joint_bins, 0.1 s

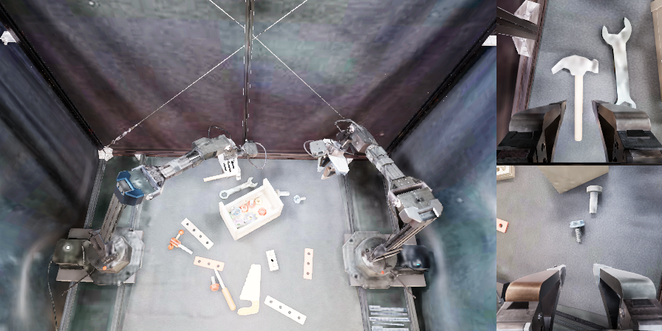R joints -73 5 15 26 82 -89, 287 -284 154, -29 36 -89, 95 20 -23, 30. L joints 40 34 -20 1 71 23, 336 68 81, 6 -5 -100, -96 -27 -5, 28. Camera -229 14 1244, 44 -2 -90, 1 -100 3

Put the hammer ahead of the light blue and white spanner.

128 128 128 128 128 128 123 128 124 125 128 135 128 119
